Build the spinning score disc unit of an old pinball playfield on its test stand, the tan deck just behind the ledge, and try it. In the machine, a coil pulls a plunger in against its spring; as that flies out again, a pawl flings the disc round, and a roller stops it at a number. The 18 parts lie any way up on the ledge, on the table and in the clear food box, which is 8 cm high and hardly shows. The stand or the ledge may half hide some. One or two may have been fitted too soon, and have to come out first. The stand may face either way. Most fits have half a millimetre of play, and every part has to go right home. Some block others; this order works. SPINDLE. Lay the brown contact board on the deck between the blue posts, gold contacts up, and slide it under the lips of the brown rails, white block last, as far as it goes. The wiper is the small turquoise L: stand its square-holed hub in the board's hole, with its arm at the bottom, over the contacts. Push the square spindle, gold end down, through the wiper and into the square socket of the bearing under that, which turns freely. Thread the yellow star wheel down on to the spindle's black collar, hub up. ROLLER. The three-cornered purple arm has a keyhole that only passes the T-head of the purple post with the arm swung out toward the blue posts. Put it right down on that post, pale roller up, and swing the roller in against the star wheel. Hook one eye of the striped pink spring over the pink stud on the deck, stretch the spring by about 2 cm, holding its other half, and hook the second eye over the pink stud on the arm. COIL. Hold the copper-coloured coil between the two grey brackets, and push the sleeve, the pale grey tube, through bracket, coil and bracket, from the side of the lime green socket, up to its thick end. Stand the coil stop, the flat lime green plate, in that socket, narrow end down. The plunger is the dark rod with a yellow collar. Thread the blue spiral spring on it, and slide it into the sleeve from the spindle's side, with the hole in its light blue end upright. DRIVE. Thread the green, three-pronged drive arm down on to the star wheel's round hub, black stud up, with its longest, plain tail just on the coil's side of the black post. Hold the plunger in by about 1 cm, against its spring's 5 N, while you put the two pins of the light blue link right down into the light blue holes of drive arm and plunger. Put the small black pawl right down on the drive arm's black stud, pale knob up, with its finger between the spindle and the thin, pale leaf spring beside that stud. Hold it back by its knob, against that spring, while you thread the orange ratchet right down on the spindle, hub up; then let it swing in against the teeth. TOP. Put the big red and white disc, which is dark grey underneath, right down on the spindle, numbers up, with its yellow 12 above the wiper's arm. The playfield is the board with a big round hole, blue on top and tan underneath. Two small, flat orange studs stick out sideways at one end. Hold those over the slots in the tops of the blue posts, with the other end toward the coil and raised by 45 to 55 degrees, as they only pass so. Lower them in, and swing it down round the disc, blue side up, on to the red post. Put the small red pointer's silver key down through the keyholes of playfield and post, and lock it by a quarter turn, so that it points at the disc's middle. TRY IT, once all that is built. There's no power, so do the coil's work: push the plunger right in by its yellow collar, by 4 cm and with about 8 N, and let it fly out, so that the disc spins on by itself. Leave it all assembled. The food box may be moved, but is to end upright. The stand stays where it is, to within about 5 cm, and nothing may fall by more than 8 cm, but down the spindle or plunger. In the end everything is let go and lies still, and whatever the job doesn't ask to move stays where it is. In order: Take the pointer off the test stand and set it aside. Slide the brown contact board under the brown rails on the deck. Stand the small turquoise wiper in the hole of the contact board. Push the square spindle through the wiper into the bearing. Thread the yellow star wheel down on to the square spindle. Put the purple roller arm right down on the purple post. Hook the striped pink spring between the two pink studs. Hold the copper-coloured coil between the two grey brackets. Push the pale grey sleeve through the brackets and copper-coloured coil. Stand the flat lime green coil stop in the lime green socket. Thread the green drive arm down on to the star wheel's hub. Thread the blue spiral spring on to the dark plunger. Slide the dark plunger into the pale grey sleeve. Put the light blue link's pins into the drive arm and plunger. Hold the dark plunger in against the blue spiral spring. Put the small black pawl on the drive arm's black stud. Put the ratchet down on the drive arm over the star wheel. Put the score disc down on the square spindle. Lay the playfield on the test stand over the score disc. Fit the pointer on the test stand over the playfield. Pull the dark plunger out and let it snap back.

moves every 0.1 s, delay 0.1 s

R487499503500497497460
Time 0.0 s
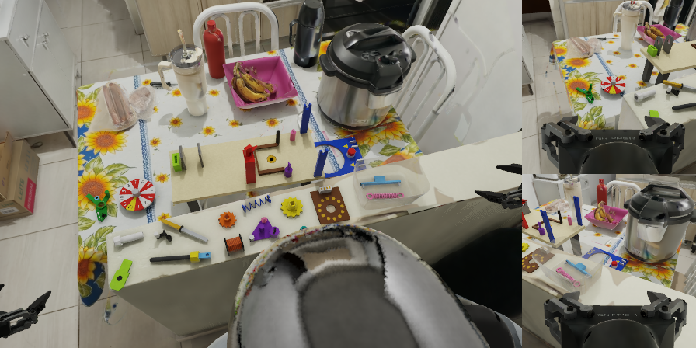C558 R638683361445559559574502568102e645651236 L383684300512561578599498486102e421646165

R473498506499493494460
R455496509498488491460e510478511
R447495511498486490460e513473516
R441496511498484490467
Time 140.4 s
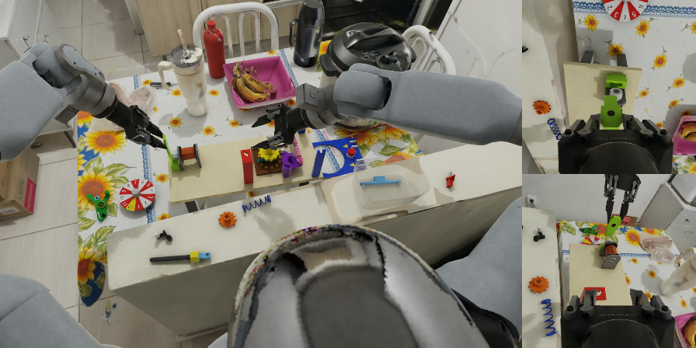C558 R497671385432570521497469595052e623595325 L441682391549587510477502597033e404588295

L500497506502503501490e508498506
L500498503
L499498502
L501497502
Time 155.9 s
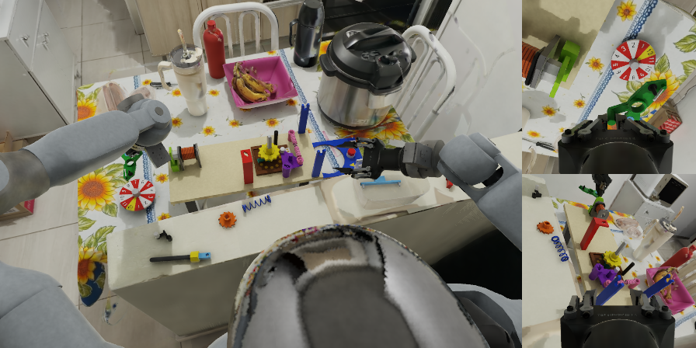C558 R551680375432558545517452586052e652647269 L417703400465585539422497438014e404596301

R535505491503504503500e487524458 L550466507500509498490
R526504495502503502500 L551467507500509498490
R518503496501502501500 L552469506501510498490e513490504
R508501498 L552471505501510498490e513491505
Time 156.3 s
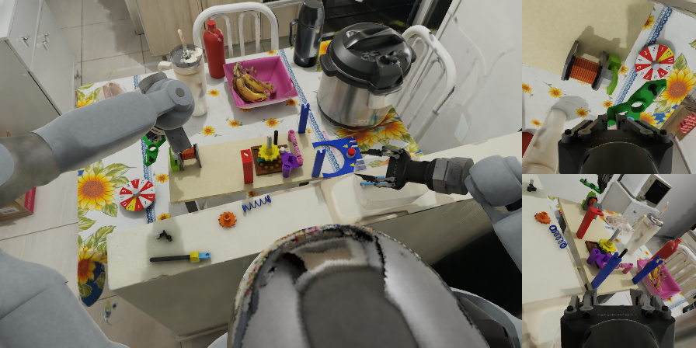C558 R564682372433553551523450583052e648658253 L439689403474586543414499450014e411590302

R503501499 L554473504500510498490
L556475504500510498490
L554476504501510499490
L555480502501510499490
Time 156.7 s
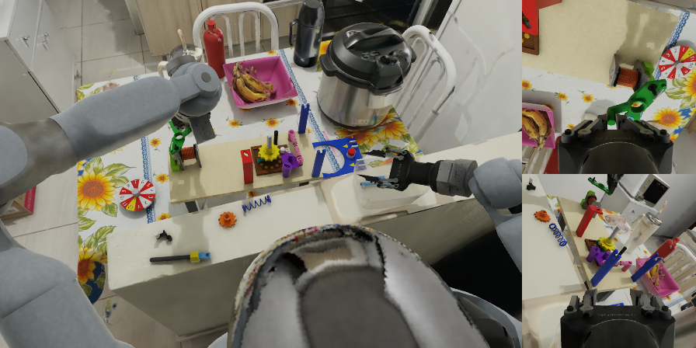C558 R565682372433553551523450583052e647659251 L458681404482587545408501461014e416587305

L557482501501511499490
L557486500501511499490
L558488500501512500490e522504513
L559493498500512500490e522508515
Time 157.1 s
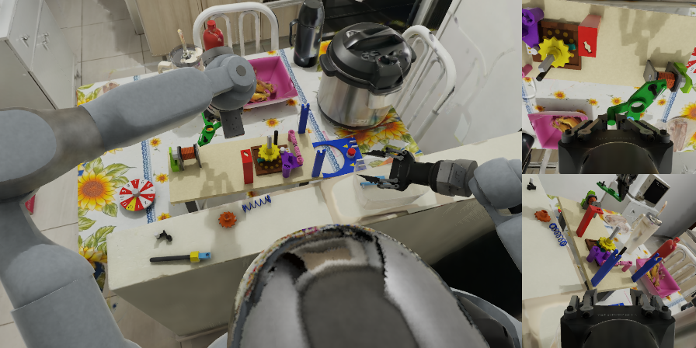C558 R565682372433553551523450583052e647659251 L480676405489587548403502475014e425585309

L559498497500512500490
L558502496500512500490
L558504495500512500490
L549508495501510501490e521517515
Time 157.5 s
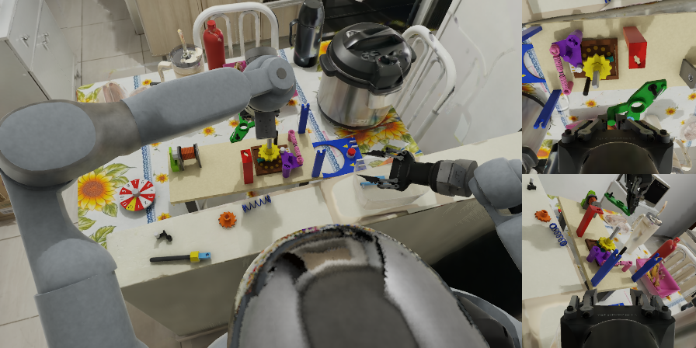C558 R565682372433553551523450583052e647659251 L504676403497587549400501492014e435588314

L541509496501508501490e516520514
L527511496500505500490
L518507499500504499490
L508503501
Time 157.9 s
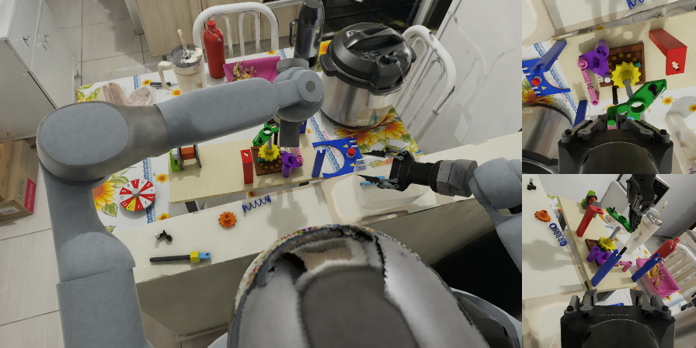C558 R565682372433553551523450583052e647659251 L518680402501587549400500503014e441593319

L504500501e500507503
L503498501e500506502
L502499500
L500498502
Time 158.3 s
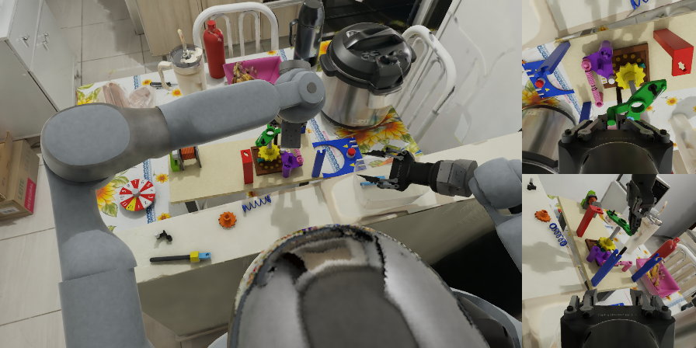C558 R565682372433553551523450583052e647659251 L519680402502587549400500504014e441595320

L501498502
L501499501
hold
hold
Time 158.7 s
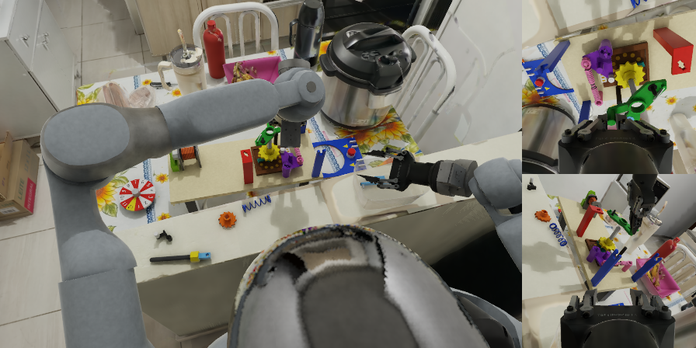C558 R565682372433553551523450583052e647659251 L519680402502587549400501504014e441595320

hold
L501504499
L501507499
L501510499501500500490
L500511499e495516505
L500512498e495519506
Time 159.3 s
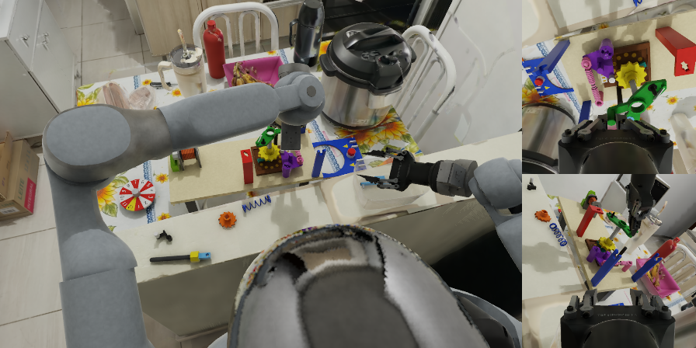C558 R565682372433553551523450583052e647659251 L519683403502586551400500504014e441597321

L500511498
L500509500
L499509500
L499511499e496515504
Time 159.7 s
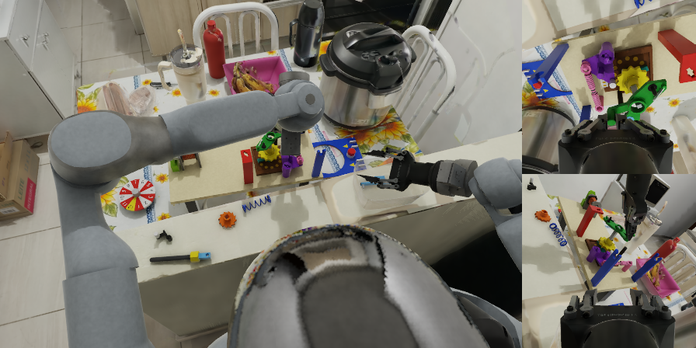C558 R565682372433553551523450583052e647659251 L520686402503586550400501504014e440602322

L499511499e496517504
L500511498
L500509500
L500509500
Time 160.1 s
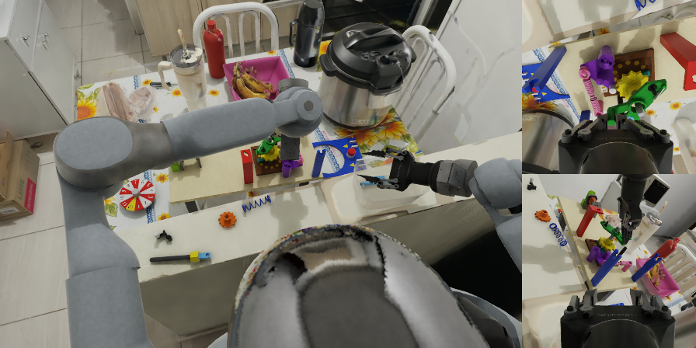C558 R565682372433553551523450583052e647659251 L520690402503586550400501504014e439607323

L499511500
L500510500e498514503
L500511499e498516503
L500508498
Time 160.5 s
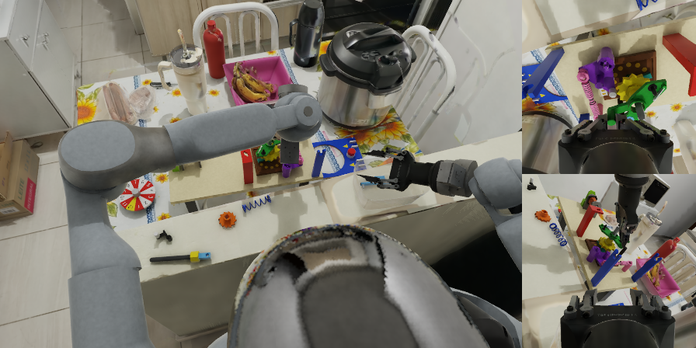C558 R565682372433553551523450583052e647659251 L520694402503586550400501504014e439610324

L498504500
L499502501
L499503500
L499507500
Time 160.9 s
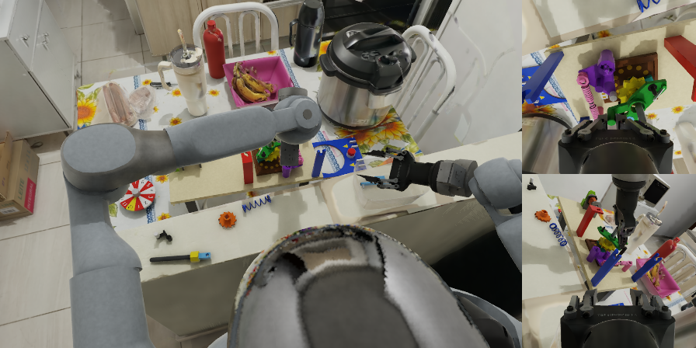C558 R565682372433553551523450583052e647659251 L520695402502586550400500504014e439612324

L499511500e498512502
L499514497e498514502
L499516495497500500490
L499511496
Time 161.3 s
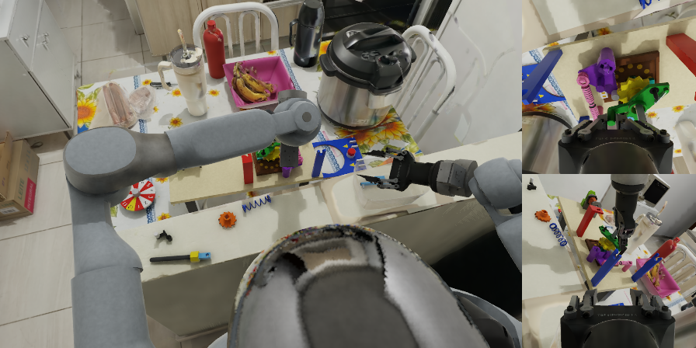C558 R565682372433553551523450583052e647659251 L519696403502586551400501504014e438614325

L500507497498500500490
L500503498
L500503498
L500503498
L500503499
L500503499
L500503499
L500502499
L500502499
L500499499507499497490
L501496500515498494490
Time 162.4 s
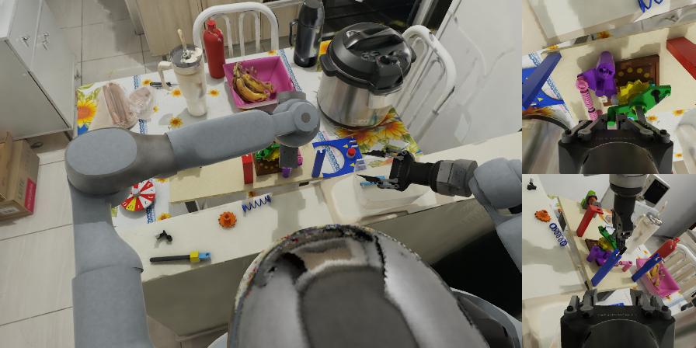C558 R565682372433553551523450583052e647659251 L519697403503584554400502503014e437616325

L501502497511499495490
L501508495504500498490
L499508497
L498510495498500500490
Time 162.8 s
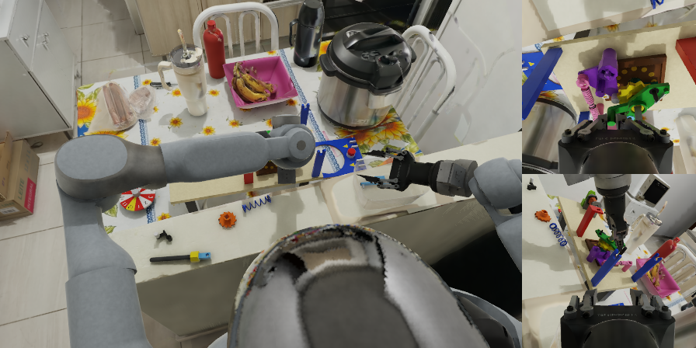C558 R565682372433553551523450583052e647659251 L519698403506577563400506502014e434617324

L499509495
L499508495
L501504497499500500490
L501501499500500500490
hold
L501501498
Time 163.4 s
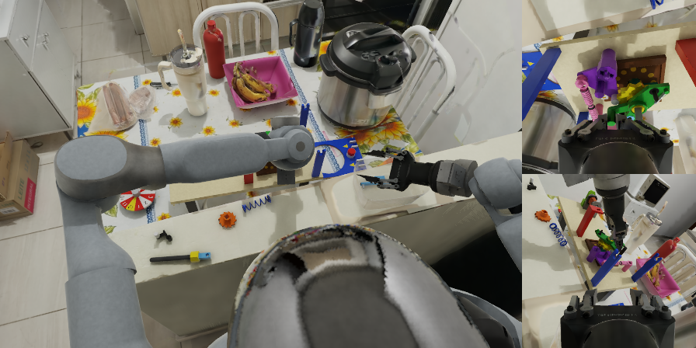C558 R565682372433553551523450583052e647659251 L519698403506578563400506501014e433617324

L501502498
L501502498
L501502498
L501502498
L501501499
L501501499
L501502499500501500521
L501501499500501500520
L500501499500500500517
L497500500500499501506
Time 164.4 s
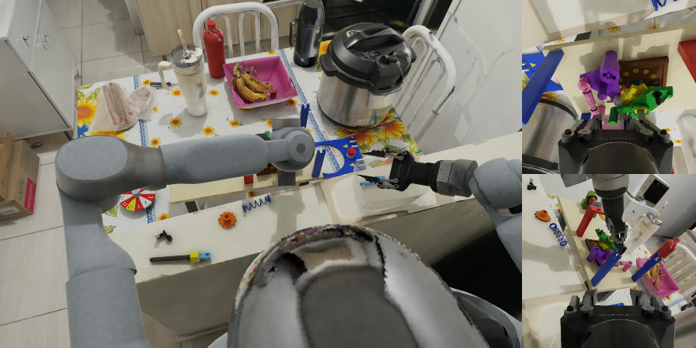C558 R565682372433553551523450583052e647659251 L520698403507578563400507502031e434618324

L498500500
L498500501
L498501501
L497495497
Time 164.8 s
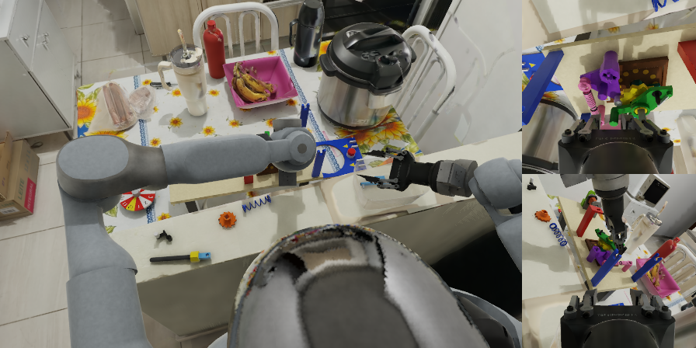C558 R565682372433553551523450583052e647659251 L520698402506578563400506502032e434617324

L497490493
L497479485
L498468480
L495468481499506501509
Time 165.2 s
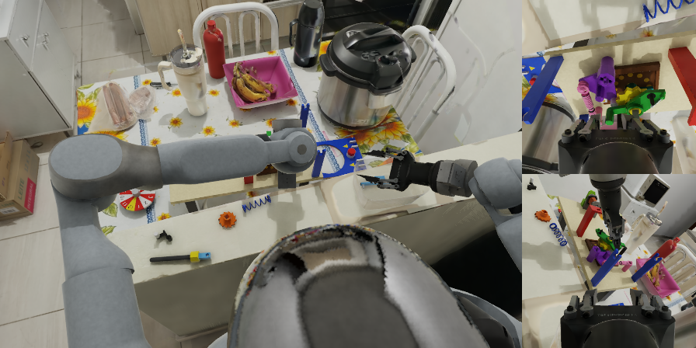C558 R565682372433553551523450583052e647659251 L518694397505578562400505501033e431615323

L492475485496512504509
L481479481494517507507
L476481474493521509500
L472487470492522509500
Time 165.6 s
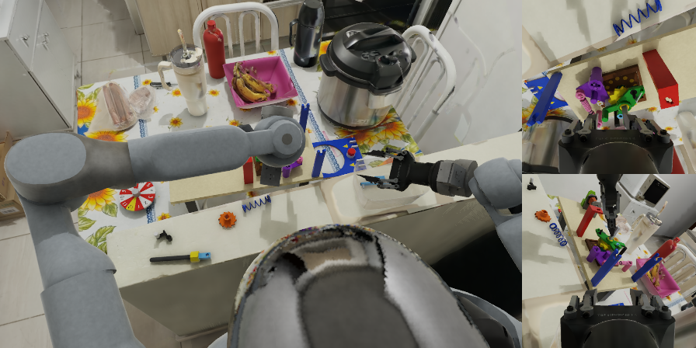C558 R565682372433553551523450583052e647659251 L513687388509584553402498520041e423608317

L473492468492522508500
L472499468493523506500
L472503468494524506500e479456466
L473509468493524505500e500422459
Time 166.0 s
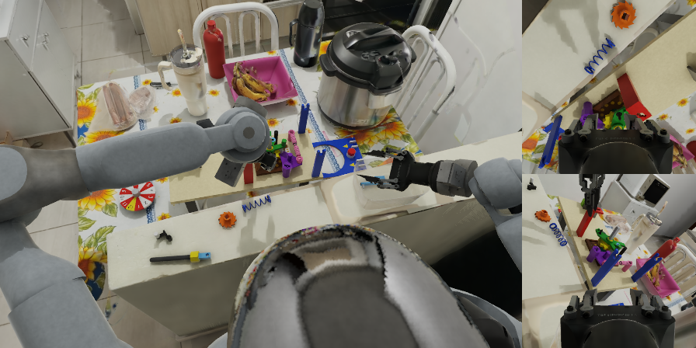C558 R565682372433553551523450583052e647659251 L503687372517592536417494556041e411598306

L468510470494524507500
L466522470493525506500e509452471
L470527471493526505500e498483484
L479528479494521503500
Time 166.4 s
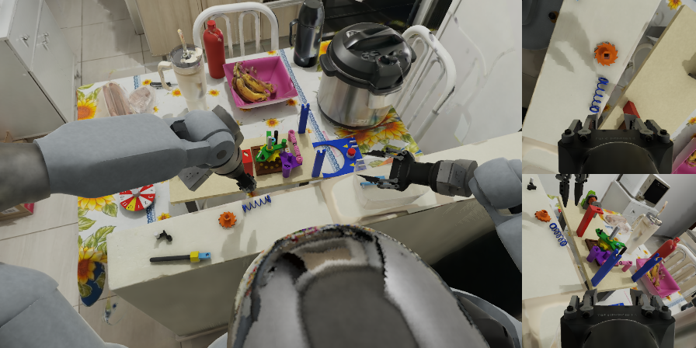C558 R565682372433553551523450583052e647659251 L492694360521596521444494582041e412579296

L489525487495516500500
L495518494496511500500e512494504
L497511499498507500500e520484503
L498503504501504501500
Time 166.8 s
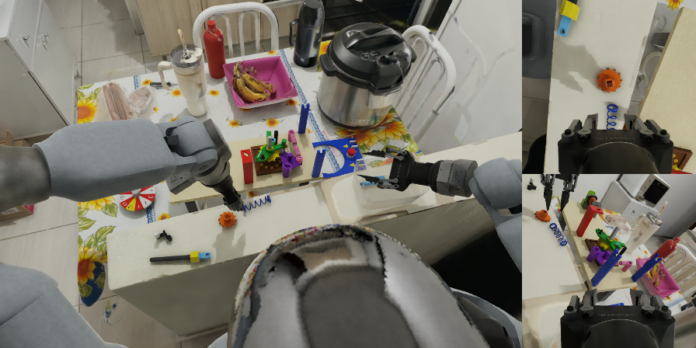C558 R565682372433553551523450583052e647659251 L489703356523597510459500591041e412580296

L498500503
L501497503
L501497503
L501497503
L501497502
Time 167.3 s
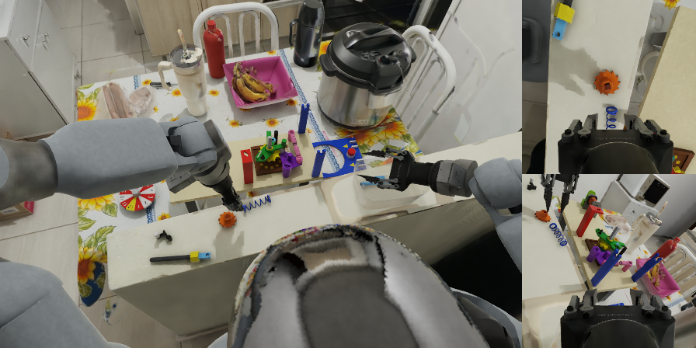C558 R565682372433553551523450583052e647659251 L489703356523597511460499592041e415578296

L501498501
hold
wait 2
L504514502
L507528503499500500500
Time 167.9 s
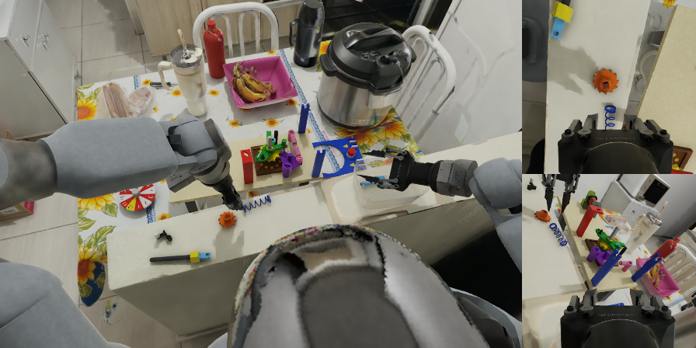C558 R565682372433553551523450583052e647659251 L489704357523597512460498592041e417578298

L506530500e521503517
L503521501e522496511
L500514504
L501513503
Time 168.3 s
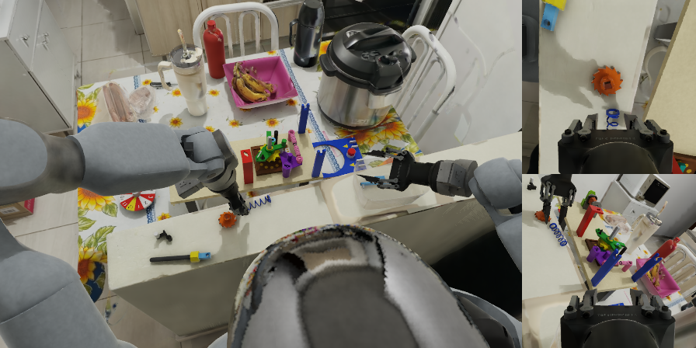C558 R565682372433553551523450583052e647659251 L492713358523597511461499592041e422579303

L501511500500499500488
L500507499499499500488
L499504499499500500462e506498501
L499503499500500500468e506497501
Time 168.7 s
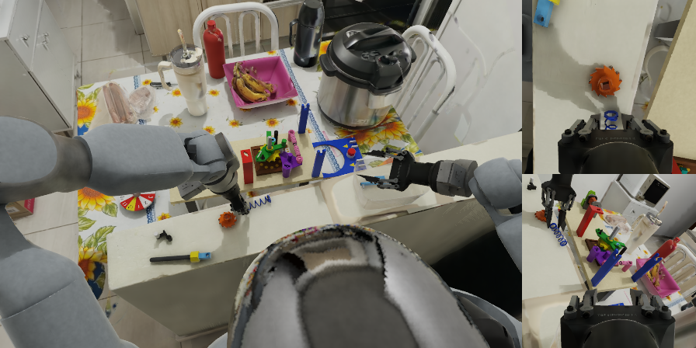C558 R565682372433553551523450583052e647659251 L493716358524597510460500592021e423580304

L498501500500500500479
L499501499500500500480
L499501500500499500480
L499495500
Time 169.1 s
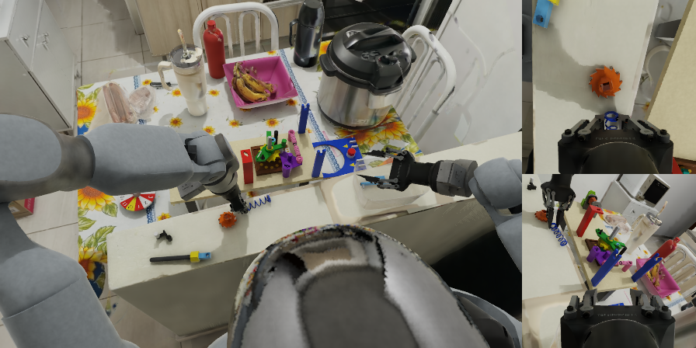C558 R565682372433553551523450583052e647659251 L492716358523597511460500592021e424579304

L499489499
L500474500
L501463500
L501473502e504482486
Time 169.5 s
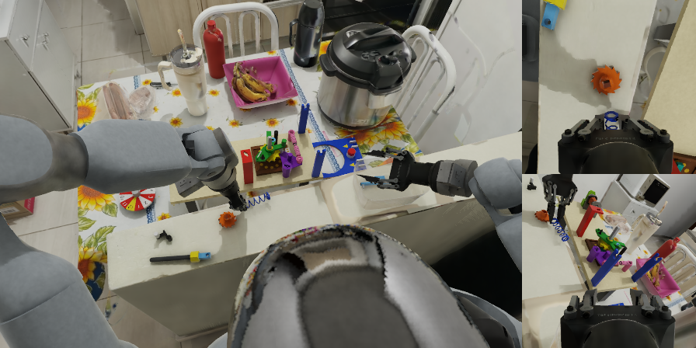C558 R565682372433553551523450583052e647659251 L492709358523597510460500592021e424577302

L500491501e505491495
L499501499
hold
hold
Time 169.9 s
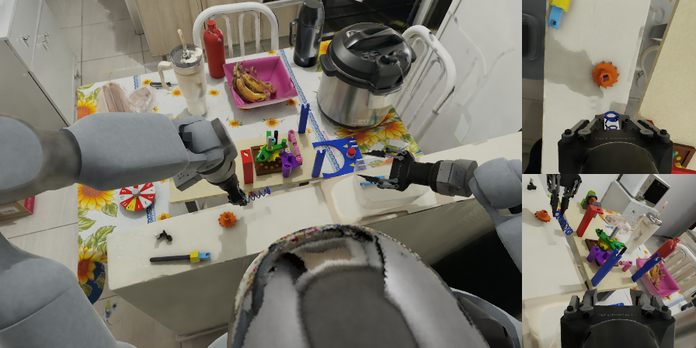C558 R565682372433553551523450583052e647659252 L492705358523597511460500591021e424572298

hold
R487502495498499499493 L497486502500502500490
R474505489496499498493 L493473504500503500490
R457507480494497496495 L481459516501503500490
R448509476492496495500 L472455522501504500490e499481477
R443509474492495495500 L463458530501504500490e499485481
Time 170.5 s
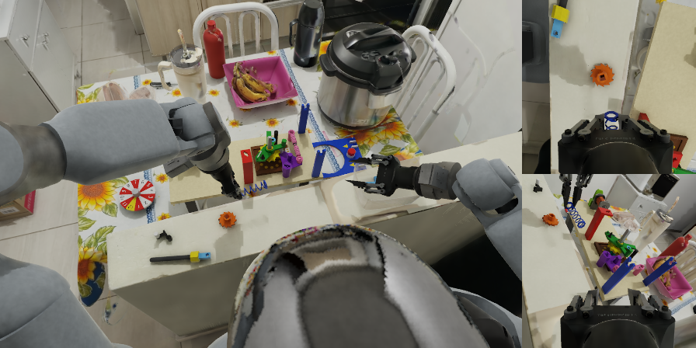C558 R551685366435561546520456587046e650653259 L486691360524597508466501594021e423568292

R444510473492494495500 L458465533502504500490
R445510472492494494500 L454474536502503500490
R446511473492495494500 L452478537501503500490
R447512473492495493500 L450486538501504500490
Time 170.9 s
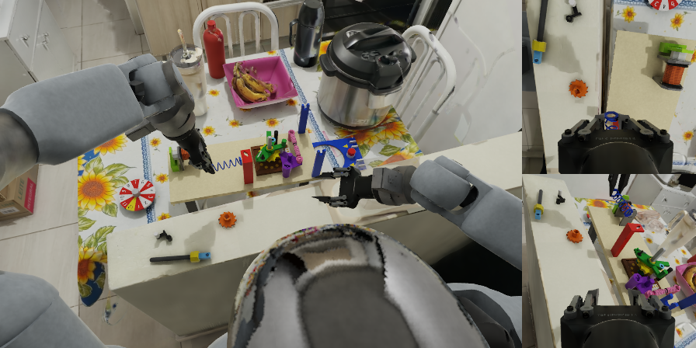C558 R532688357436568536514464592046e652637278 L471681370524597507472500596021e422566289

R450514473492495492500 L448492538501504500490
R450515472492495492500 L448498538501503499490
R448514472492495493500 L449502538501503499490
R447513473492494494500 L455508533501503500490
